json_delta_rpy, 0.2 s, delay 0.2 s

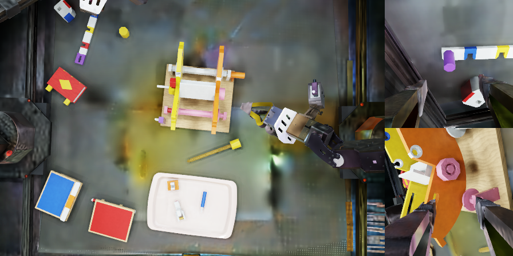R 70 -125 113, 46 71 -53, -23 -49 -84, 36. L 353 238 79, 6 23 -97, -97 26 0, 47. Camera -6 -4 846, 4 1 -100, 1 -100 -1

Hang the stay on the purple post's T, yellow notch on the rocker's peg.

{"right": {"grip": 0.58}, "left": {"position": {"x": -0.2, "y": -0.3, "z": -0.4}, "grip": 0.75}}
